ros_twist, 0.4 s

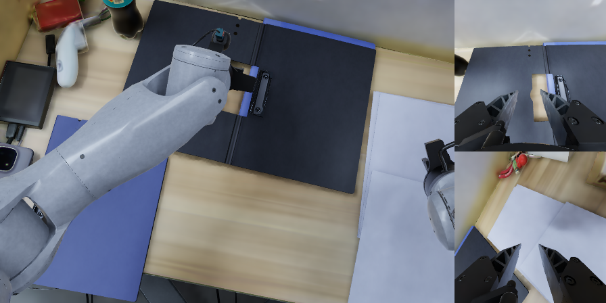R 410 -353 81, 46 -17 -87, -84 -41 -36, 31. L 568 35 78, 55 -5 -83, -15 -99 -4, 39. Camera 142 -22 874, 33 3 -94, 10 -100 0

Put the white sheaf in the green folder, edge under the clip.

right_twist: {linear: {x: -0.016, y: 0.067, z: 0.050}, angular: {x: 0.74, y: -0.87, z: -1.02}}
right_gripper: {position: 0.030}
left_twist: {linear: {x: 0.000, y: 0.000, z: 0.000}, angular: {x: 0.00, y: 0.00, z: 0.00}}
left_gripper: {position: 0.038}
